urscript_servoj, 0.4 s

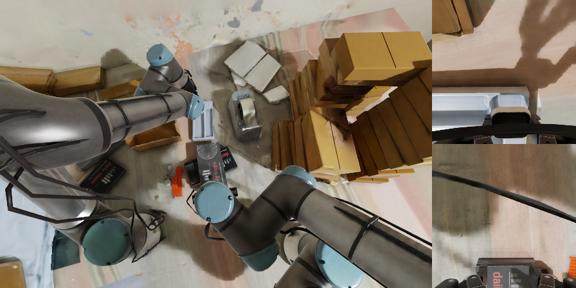R joints 138 -104 139 -132 -95 34, 156 29 93, 15 4 -99, -24 97 0, 56. L joints 67 -67 113 -147 -103 59, 570 142 42, 9 -28 -95, 99 12 6, 50. Camera 81 2 761, 37 5 -93, 7 -100 -3
servoj([2.4022, -1.8114, 2.4241, -2.3101, -1.6615, 0.5866]) # right
rq_move(92) # right
servoj([1.1663, -1.1759, 1.9661, -2.5594, -1.7958, 1.0375]) # left
rq_move(111) # left

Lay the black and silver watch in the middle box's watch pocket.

rq_move(91) # right
servoj([1.1667, -1.1595, 1.9723, -2.5796, -1.7948, 1.0349]) # left
rq_move(226) # left
